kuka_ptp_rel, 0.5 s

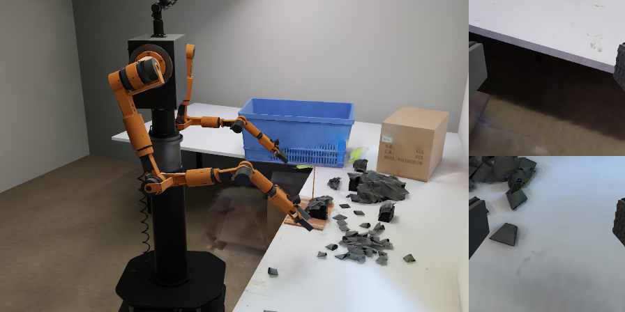R joints 111 -77 -87 -78 18 52 -9, 610 -390 180, 74 2 -67, 2 -100 0, 73. L joints -81 -89 103 -101 16 45 -21, 561 402 138, 75 2 -66, 3 -100 0, 73. Torso joints 112. Base. Camera 423 -1884 987, -6 94 -34, 100 6 0

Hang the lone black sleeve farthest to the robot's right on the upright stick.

SET_base({forward 24.9, left -0.8, turn_left 1.25})
